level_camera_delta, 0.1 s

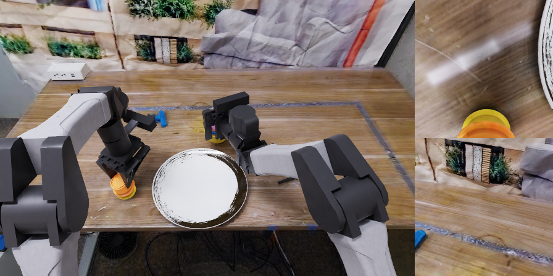R 17 555 610, -40 12 91, 92 0 40, 74. L -241 571 398, 4 100 6, 89 -1 -46, 45. Camera 626, -1 72 70, 100 2 0

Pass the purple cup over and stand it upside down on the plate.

R500499500500500501501 L496509498497499502482
